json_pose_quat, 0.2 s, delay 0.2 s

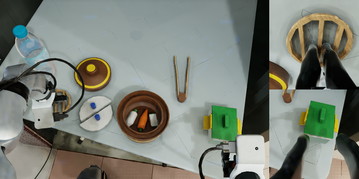R 237 -250 115, 79 -3 -62, 7 -99 14, 34. L 341 237 14, 16 4 -99, -23 97 0, 4. Camera 88 -32 681, 43 5 -90, 11 -99 0
{"right": {"position": [0.237, -0.250, 0.115], "rotation": [0.047, 0.897, 0.063, 0.436], "gripper": 0.034}, "left": {"position": [0.341, 0.237, 0.014], "rotation": [0.080, -0.115, 0.990, 0.009], "gripper": 0.004}}

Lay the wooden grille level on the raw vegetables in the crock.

{"right": {"rotation": [0.047, 0.897, 0.064, 0.436]}, "left": {"position": [0.340, 0.231, 0.032], "rotation": [0.078, -0.110, 0.991, 0.006], "gripper": 0.000}}
